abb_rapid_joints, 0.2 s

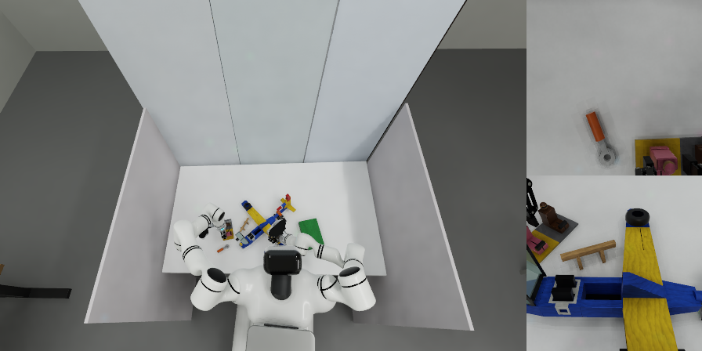R joints 28 112 -146 -87 10 53 36, 305 10 68, 37 33 -87, 66 -75 0, 48. L joints -48 -84 153 60 -78 -56 225, 325 280 44, 1 -1 -100, 98 20 1, 37. Camera -90 41 1522, 46 2 -89, 0 -100 -2
T_ROB_R: MoveAbsJ [27.6,112.4,-146.0,-86.8,10.4,53.2,36.0], vmax, fine, tool0;
T_ROB_R: g_MoveTo 47.9;
T_ROB_L: MoveAbsJ [-47.6,-84.3,152.8,59.7,-77.8,-56.0,224.6], vmax, fine, tool0;
T_ROB_L: g_MoveTo 37.3;

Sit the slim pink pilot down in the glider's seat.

T_ROB_R: g_MoveTo 3.8;
T_ROB_L: MoveAbsJ [-47.8,-84.7,152.7,58.7,-78.4,-56.4,225.5], vmax, fine, tool0;
T_ROB_L: g_MoveTo 0.0;
